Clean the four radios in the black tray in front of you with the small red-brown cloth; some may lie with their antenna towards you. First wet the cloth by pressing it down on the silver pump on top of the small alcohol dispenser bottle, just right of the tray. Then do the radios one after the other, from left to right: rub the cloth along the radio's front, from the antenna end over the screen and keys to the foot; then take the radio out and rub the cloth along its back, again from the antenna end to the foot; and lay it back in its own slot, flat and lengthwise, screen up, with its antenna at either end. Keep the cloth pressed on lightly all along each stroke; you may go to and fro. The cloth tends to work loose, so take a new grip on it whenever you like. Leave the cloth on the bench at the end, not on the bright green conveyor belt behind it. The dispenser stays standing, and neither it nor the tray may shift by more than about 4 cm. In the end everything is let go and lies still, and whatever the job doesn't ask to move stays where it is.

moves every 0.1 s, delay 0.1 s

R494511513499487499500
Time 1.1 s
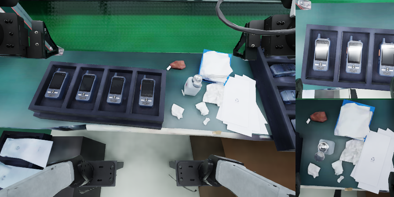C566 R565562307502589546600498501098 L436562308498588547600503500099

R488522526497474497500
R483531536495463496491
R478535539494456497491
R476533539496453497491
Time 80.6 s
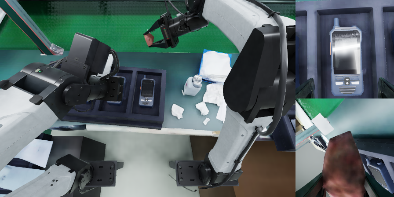C566 R502593350415551511536571440042 L471603305506588547599499488072

R514496509478513513490 L498498501502498502500
R508501503483508509490 L498498501502498502500
R503503500489504506490 L498498501502498502500
R502505500492502505490 L498498501502498502500
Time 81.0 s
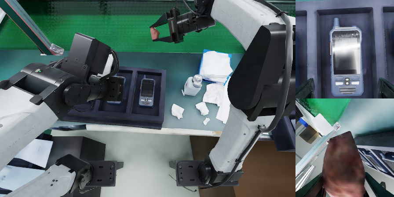C566 R505591352412546514522564427042 L471603305506588548599500488072

R502504501495501504490 L499498501502498502500
R502503501496501503490
R502503501496500503490
R502503501496500503490
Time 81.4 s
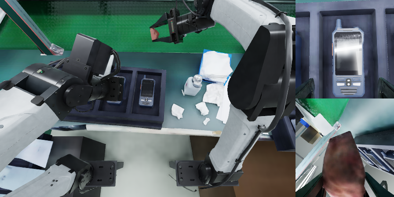C566 R505591352412546514522564426042 L471603306504587549599501490072

R502503501496500503490
R503503502497500503490
R503503502497501503490
R502503502497500503490
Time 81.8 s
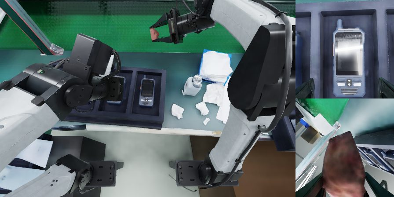C566 R505591352412546513522563426042 L471603306503587549600502490072

R502503501496500503490
R502503501496500503490
R503503501497500503490
R502503502497500503490
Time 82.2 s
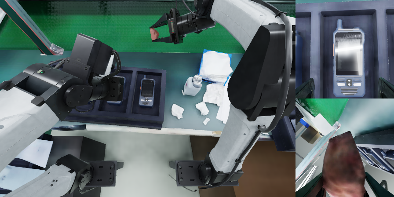C566 R505591352412545513521563426042 L471603306503587549600502490072

R502503502497500503490
R502503502497500503490
R502503502497500503490
R502503502497500503490
R502503502497501502490
R503504502497501501490
R503504502
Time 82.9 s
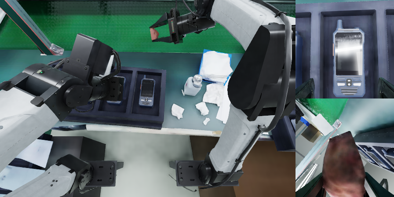C566 R505591352411544513520563425042 L471603306503587549600502490072

R502504502
R501504502
R501504502
R501504502 L502510505
R501504502 L504520510500501500500
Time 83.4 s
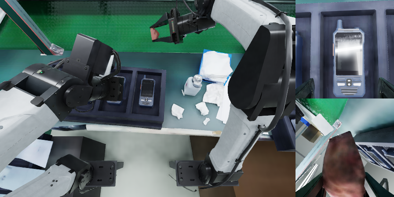C566 R505591352411544513520563425042 L471602307504586551600501490072

R501504502 L504530510498502501500
R501504502 L503536508495502502500
R501502502 L501533504495502502500
L500530501496502501500
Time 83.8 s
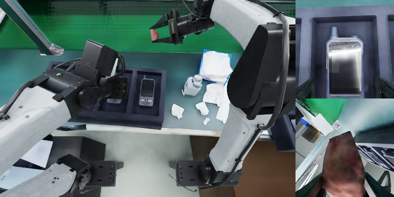C566 R505592352411544512520561424042 L473611311504586551599501490072

R501499501 L499525498496502501500
R501498501 L500523497496502501500
R501499501 L500518497497502501500
R501499501 L499515497497501500500
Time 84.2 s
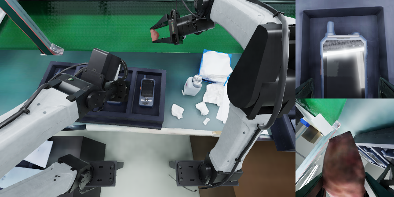C566 R505592352411544512520561424042 L473616311504586551599501489072

L499511497497501500500
L500509498497501500500
L500508498497501500500
L500508498497501501500
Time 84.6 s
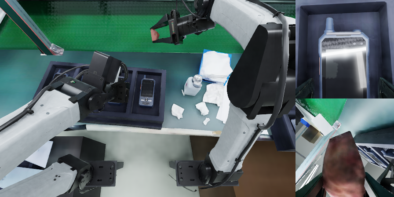C566 R505592352411544512520561424042 L473617311504586551599501489072

L499508498497501501500
L499507498497501500500
L499507498497501500500
L499507498497501500500
L499507498497501500500
L500507498497501500500
L500507498497501500500
L500507498497501500500
L500507498497501500500
L500507498497501500500
L500506498
L500504499
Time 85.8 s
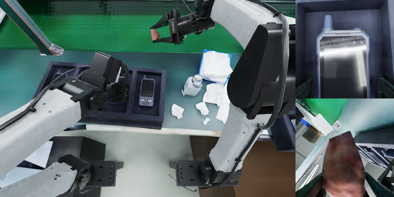C566 R505592352411544512520562424042 L473619310505587550599501489072

hold
hold
hold
hold
L499500500500500501460
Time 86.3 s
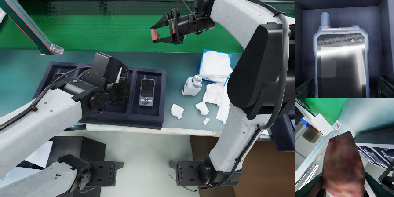C566 R505592352411544512520562424042 L473619310505587549599501488072

L499500500500500500460
L500500500500500500460
L500500500500500500460
L500500500500500500460
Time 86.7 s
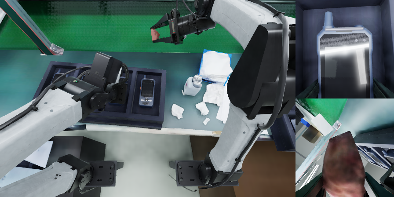C566 R505592352411544512520562424042 L473619310504587549599502488054

L500480500
L500460500
L501440504
L505426511507500496490
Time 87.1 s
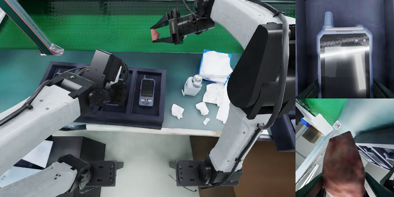C566 R505592352411544512520562424042 L472615306501591541599504488054

L510422521509496484490
L512427524507492474490
L514444525503489465490
L519458524500489459490
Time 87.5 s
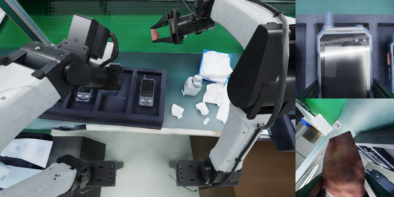C566 R505592352411544512520562424042 L473596313514587546599486495054

L523470523498490456490
L526471523498490453490
L526469521497490452490
L525472516495490452490
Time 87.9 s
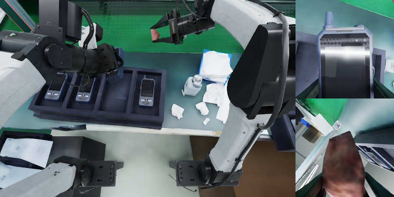C566 R505592352411544512520562424042 L477589323543574552584446506054

L524480512492491452490
L523482511490491451490
L522482511488492451490
L520482510486492451490
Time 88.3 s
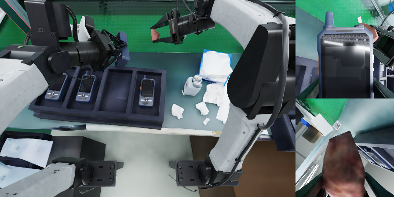C566 R505592352411544512520562424042 L482584332566546559550414512054

L519483509485493451490
L516485510483493451490
L511493504481496465490
L507501498481499478490
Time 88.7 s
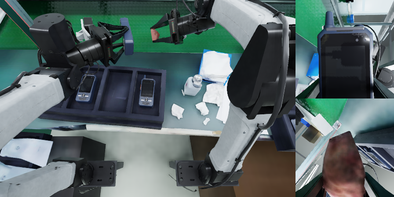C566 R505592352411544512520562424042 L486579337575516564506402518054

L505498496488500489490
L504492497496501494490
L504492498499501496490
L504492498500502497490
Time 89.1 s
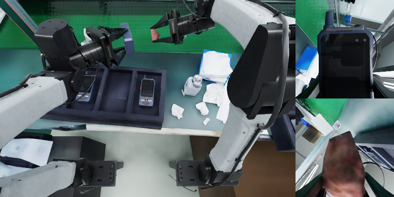C566 R505592352411544512520562424042 L486581337575517564498404528054

L504492498
L504492498
L504492498
L504492498
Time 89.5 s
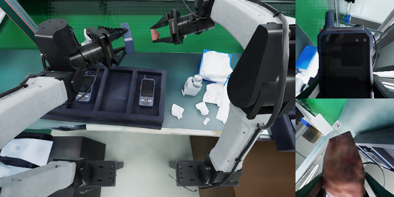C566 R505592352411544512520562424042 L486580336576517563497404529054

L503493499
L503493499
L503494500
L502494500
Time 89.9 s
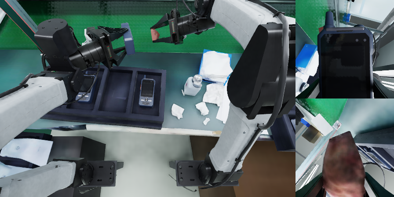C566 R505592352411544512520562424042 L486580336576516563496404529054

L502494500
L502494500
L502494500
L502494500
L502494500
L502494500
L501494500
L501495500
L500495501
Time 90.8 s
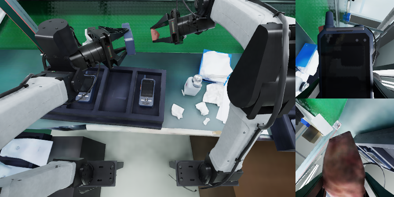C566 R505592352411544512520562424042 L487580336577516562496404529054

L500494501
L500495501
R487498501 L500495501
R474495502 L500495501
R466495502498501500490 L500495501
R461496498495501499490 L500495501
R466498495494502499490 L500495501
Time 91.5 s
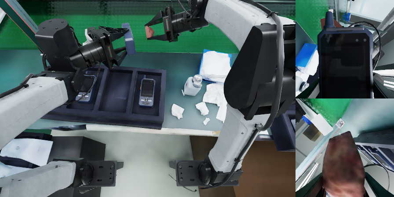C566 R497590354410542512520564426042 L487580336577516562496404529054

R473499495495503498490 L500495501
R478500494496503498490 L500495501
R479501491496503498490 L500496500
R479502489496503498490 L500498500
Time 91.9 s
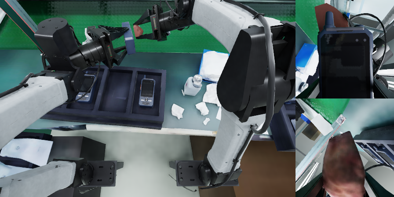C566 R489590354410542512519563425042 L487579336577515562496404528054

R479500487497503498490
R488493479498503498490
R492490469498501498490 L501498498
R494486461 L502498498
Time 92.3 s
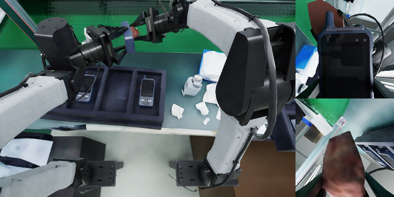C566 R488591352412544515517561422042 L487579337576516563496404529054

R493482458 L501498498
R492479456500497501490 L500498499
R491477456501496501490
R491477455501496502490
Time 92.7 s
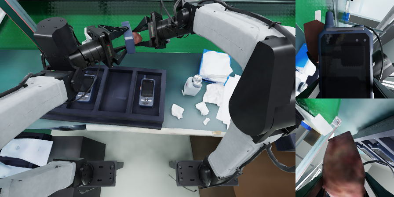C566 R490589344413546517517559421042 L487579336577515562496404528054

R491477454501495503490
R491477453501495503490
R490477453501494503490
R490478452501494503490 L499501501
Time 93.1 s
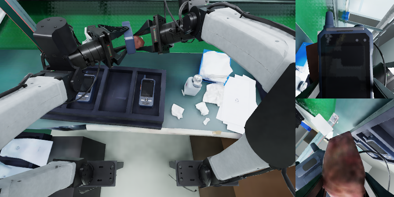C566 R492585336414547518516560422042 L487578336577515562496404528054

R490479451500494504490 L499501501
R490479449500493504490 L499501501
R490479449499493504490 L499502502
R488483458499492504490 L498502502
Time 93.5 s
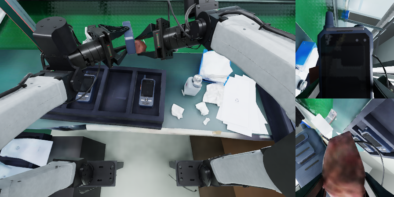C566 R494581327414548520516561422042 L488578335578514561496404528054

R486486467499492505490 L498503503
R485490473499492505490 L498503503
R485491473499492505490 L497504504499497501490
R486491473499492505490 L497504504499497501490
R485491474499492505490 L497503504500497501490
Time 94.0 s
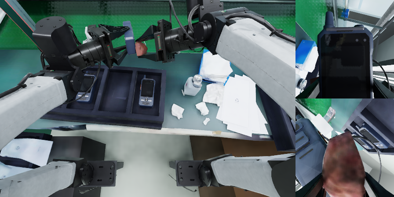C566 R494580325415548520516561422042 L488578335579514560496404528054

R485491474499492505490 L497504504500497501490
R485491474499492505490 L497504504500496501490
R495489469499492505490 L497504504499496501490
R505488465499492505490 L497504504499496501490
R526491477500491505490 L497504504499497501490
R547495498503493504490 L497504504499497501490
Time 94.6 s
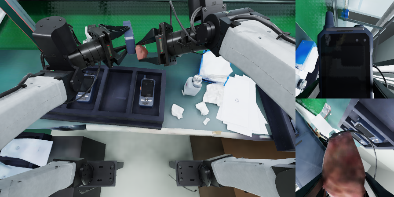C566 R496579318413547512518556419042 L488578335578514561496404527054

R552499514515489498490 L498504503
R543500517528480494490 L498504503
R525501510537472490490 L494508495500501514490
R513501505543468488490 L490513487502505527490
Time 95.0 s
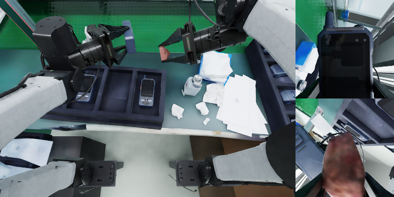C566 R513580321414550505529558424042 L488580335578520560499406533054

R508503501543468486490 L487508481509509537490
R508506499541469483490 L486498481518514541490
R508510498538470482490 L483498483520515543490
R508512497536470481490 L482504484519516544490
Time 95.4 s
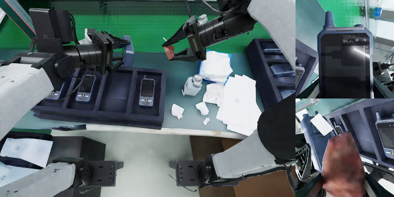C566 R515580322418558502552575459042 L485584327573547550532412536054

R507513496534470480490 L481508485517516545490
R507513496533470480490 L482510484515516546490
R508511495533470480490 L482511483513516546490
R509509494533470480490 L479512483512515546490
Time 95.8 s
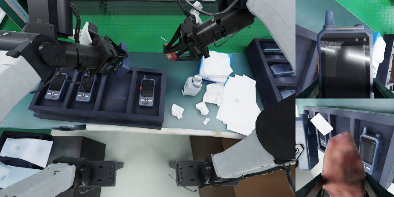C566 R518584321430572501572570506042 L481587319552573545575436516054

R509505493533471480490 L477514484510513546490
R509503492534471480490 L475516483509512547490
R509505490533471480490 L475525484507510544490
R509509490532471479490 L474533486507509542490
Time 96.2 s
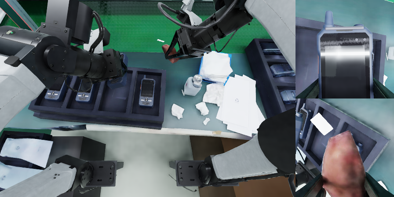C566 R520585321442581509574548547042 L479591312525585545596473497054

R506521490529473480490 L476545488503504532490
R503530490527475480490 L479552491500501523490
R500538489517483485490 L483550494499499514490
R497540489509489489490 L487549493498498510490
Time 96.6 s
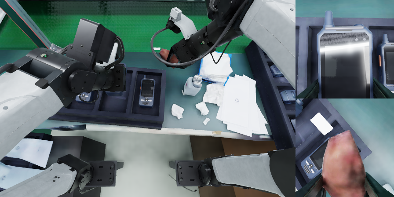C566 R519593321452585520563518575042 L476602311509586550599495491054

R499527490504495493490 L489538491496499507490
R501513491502498495490 L489527490495499507490
R502503494502499497490 L490515492496499506490
R501500494502500497490 L491508493496499505490
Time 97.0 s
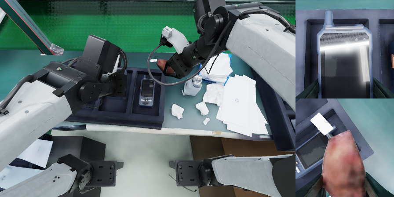C566 R519599320454587520561515578042 L475607311507586550600497491054

R501500494502500497490 L491508493496499505490
R501500494 L492507495497499504490
R501500494 L494506498498498504490
R500500494 L494506498498498504490
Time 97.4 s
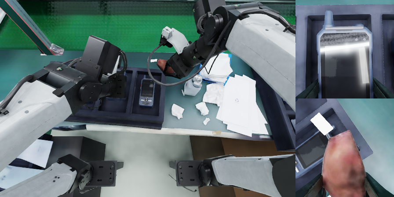C566 R519600320455587520561514578042 L474607309506587549600498491054

R500500494 L494506498498498504490
R500500495 L494506498498498504490
R501501496 L494506497498498503490
R501501496 L495505498499499503490
